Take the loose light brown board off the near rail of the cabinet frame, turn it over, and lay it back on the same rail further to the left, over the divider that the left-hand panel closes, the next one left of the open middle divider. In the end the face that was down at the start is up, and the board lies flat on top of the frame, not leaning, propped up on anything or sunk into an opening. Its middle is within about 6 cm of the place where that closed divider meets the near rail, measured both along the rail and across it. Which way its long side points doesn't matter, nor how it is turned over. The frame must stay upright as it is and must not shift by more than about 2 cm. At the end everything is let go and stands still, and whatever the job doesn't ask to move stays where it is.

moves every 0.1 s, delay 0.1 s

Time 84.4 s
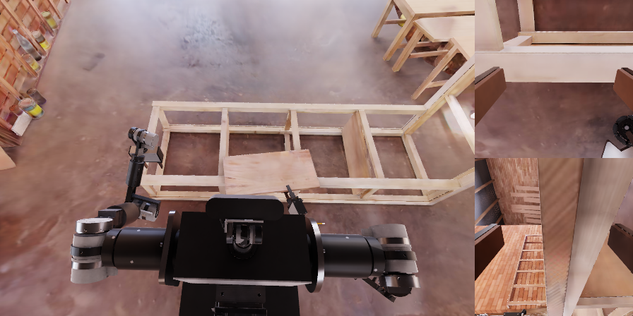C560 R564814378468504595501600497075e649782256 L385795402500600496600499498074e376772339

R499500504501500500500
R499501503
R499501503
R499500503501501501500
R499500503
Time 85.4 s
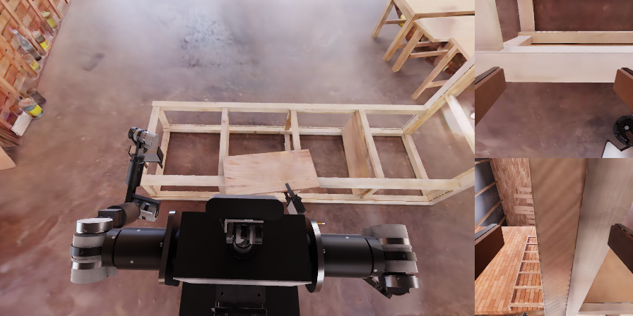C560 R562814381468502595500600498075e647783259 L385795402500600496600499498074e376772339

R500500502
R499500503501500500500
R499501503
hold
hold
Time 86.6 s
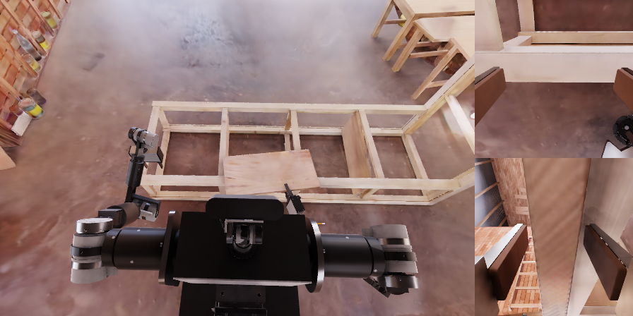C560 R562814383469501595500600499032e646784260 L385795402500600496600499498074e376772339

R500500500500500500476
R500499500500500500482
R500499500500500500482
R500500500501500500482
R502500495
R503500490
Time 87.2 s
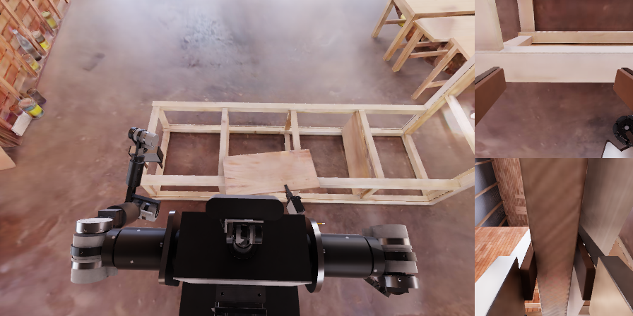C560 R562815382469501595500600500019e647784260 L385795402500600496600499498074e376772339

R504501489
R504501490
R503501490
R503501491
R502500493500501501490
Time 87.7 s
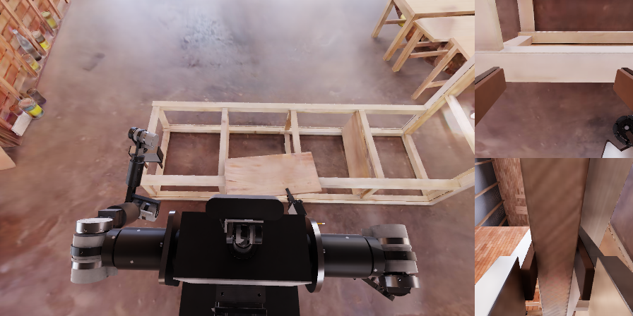C560 R564815377469500595500600500018e648782257 L385795402500600496600499498074e376772339

R501500497500501501514
R500500499500500500514
R500500500500500500507
hold
hold
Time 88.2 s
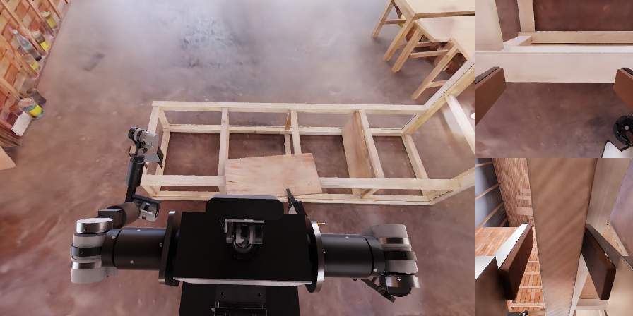C560 R564814376470500595500600500032e648782256 L385795402500600496600499498074e376772339

hold
R500501502
R500500505
R499500506
R499500505
R499500505
R499500505
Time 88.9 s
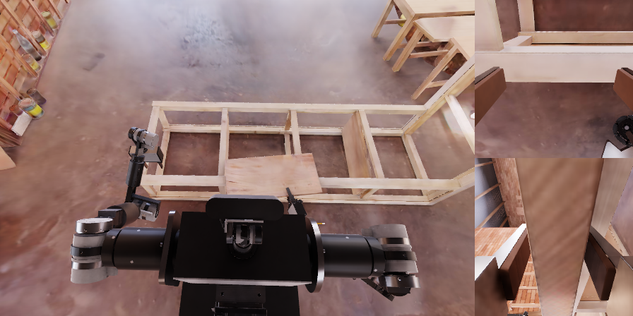C560 R564815378470500595500600500032e648783257 L385795402500600496600499498074e376772339

R500500504
R500500503
R499500503
R499500503
R500500503
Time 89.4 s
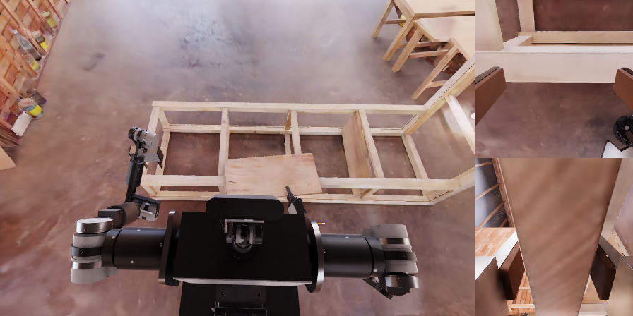C560 R564815380470500595500600500032e647783259 L385795402500600496600499498074e376772339

R500500503
R500500503
R500500502
R499500502
R499500503
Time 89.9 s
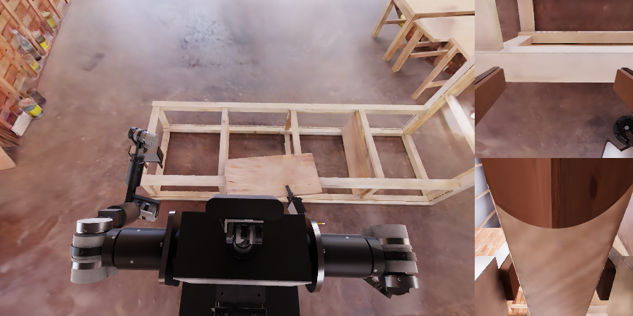C560 R564815381470500595500600500032e647783259 L385795402500600496600499498074e376772339

R500500503
R500500502
R500500502
R500500503
R500500502500500500468
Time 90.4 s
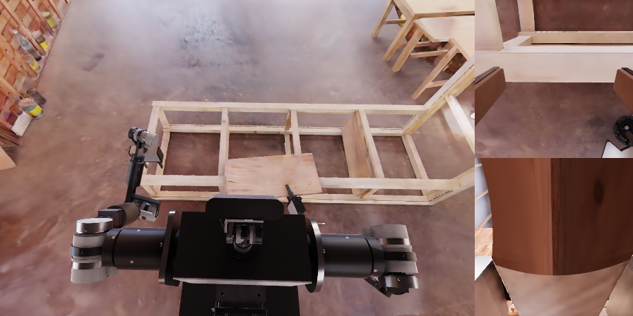C560 R564815382470500595500600500032e647783260 L385795402500600496600499498074e376772339

R499499500500500500468
R500499500500500500483
R500500500501500500483
R500500500501500500483
hold
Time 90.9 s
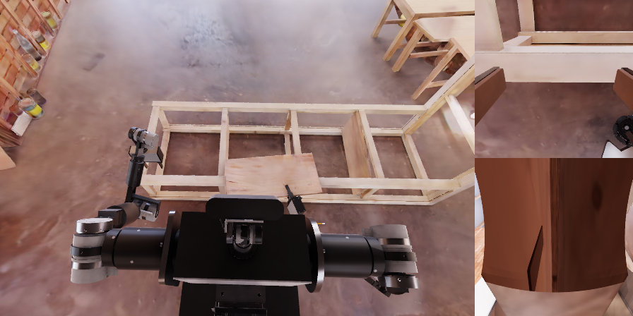C560 R564815382470500595500600500018e647784261 L385795402500600496600499498074e376772339

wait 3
R499496500499499501490
R498493501
R497488501
R497485501
R496480502500499502490
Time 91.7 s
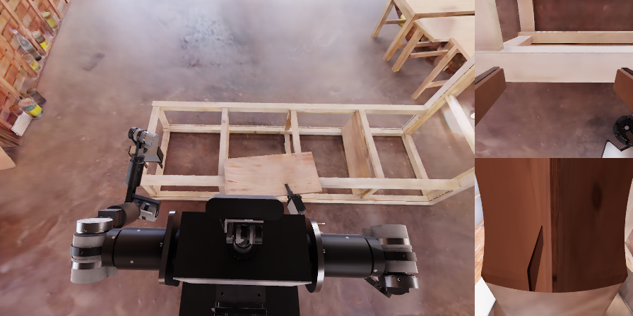C560 R563812383469501595500600499018e647783260 L385795402500600496600499498074e376772339

R495477503
R494474504
R493472504499499500490
R492470506499499499490
R492468508499499498490
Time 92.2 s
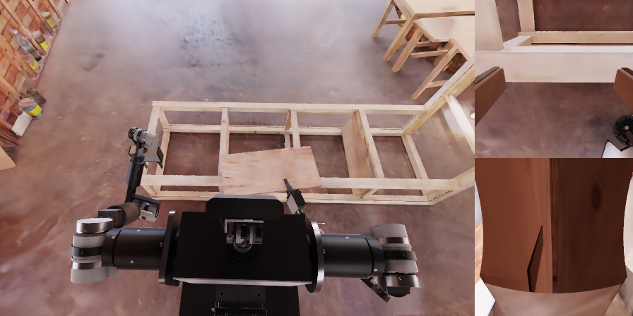C560 R559799385466502594500600498018e641784255 L385795402500600496600499498074e376772339

R490467511499498495490
R489466514499498494490
R489465517498498492490e361494458
R490466518497499489490e360485480
R493470520496499487490
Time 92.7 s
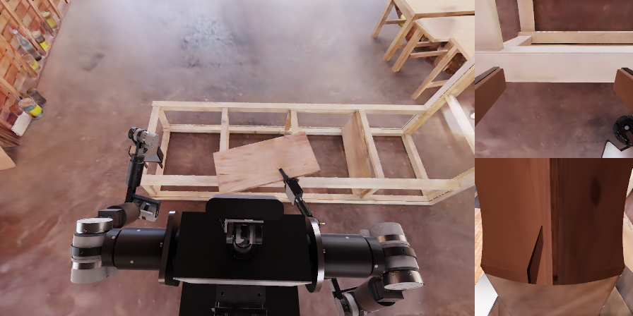C560 R551779393461512592519598495018e599784245 L385795402500600496600499498074e376772339

R489468520497496487490
R488465521499495486490
R487464522499494484490e486508553
R486462520499493484490e502512563
R487459518500492484490
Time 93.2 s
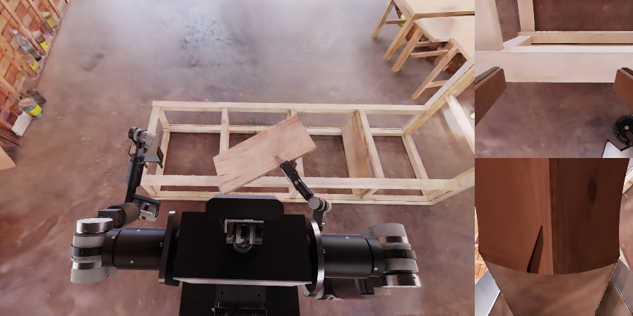C560 R545765402457528586544589493018e574782263 L385795402500600496600499498074e376772339

R487457516500491485490
R488455515500491486490e516500586
R488456514500490486490e527495592
R489457513502489484490
R489458511502489485490
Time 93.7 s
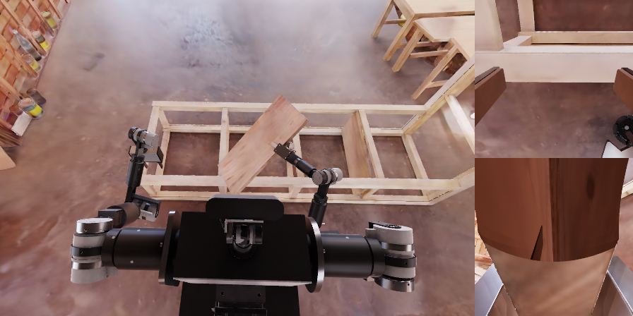C560 R538743410452545575571570503019e581780308 L385795402500600496600499498074e376772339

R489460509502489486490e515469577
R488463508503489486490e521467570
R490467508503489486490
R490470507503488487490
R490473507504488487490e510464543
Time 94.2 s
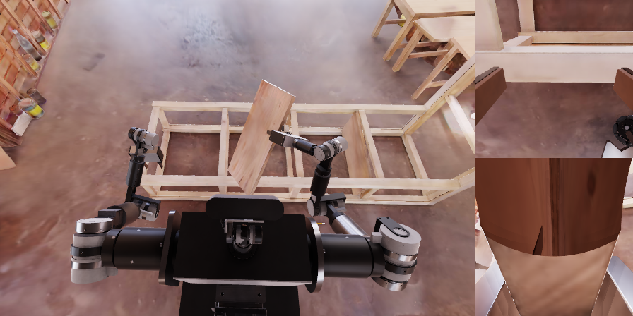C560 R533727413450556567584551520019e586765340 L385795402500600496600499498074e376772339

R490477506505488487490e511467537
R491480506505488486490
R490482504505488487490
R490483504506487488490
R491487504506487489490
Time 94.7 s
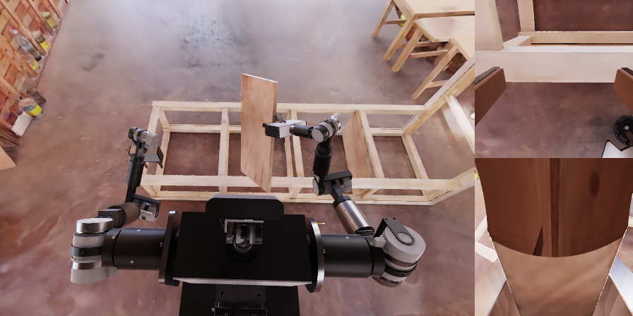C560 R527717415450563559586526544018e589748356 L385795402500600496600499498074e376772339

R492488503506487489490
R493490502506487489490
R493491502507486490490e496486507
R493493501508486491490e494491504
R492494500508486491490
